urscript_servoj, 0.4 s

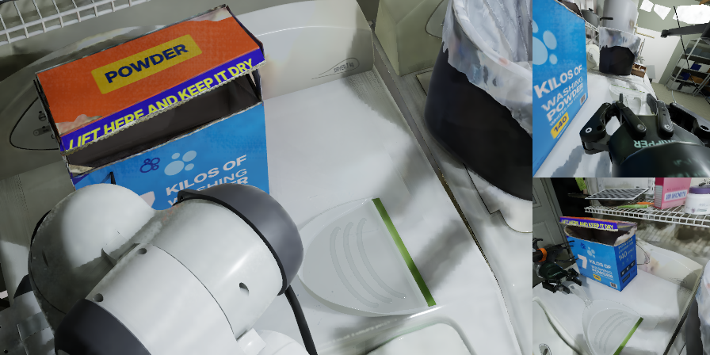R joints 21 2 8 -154 -67 89 -33, 348 -88 111, 13 -98 -17, -97 -16 19, 57. Camera -288 93 1234, 55 -18 -81, -33 -94 -1
servoj([0.3658, 0.0328, 0.1386, -2.6907, -1.1687, 1.5598, -0.5687])
rq_move(91)

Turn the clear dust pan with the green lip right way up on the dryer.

servoj([0.3657, -0.1426, 0.1414, -2.7179, -1.0908, 1.6363, -0.7085])
rq_move(0)
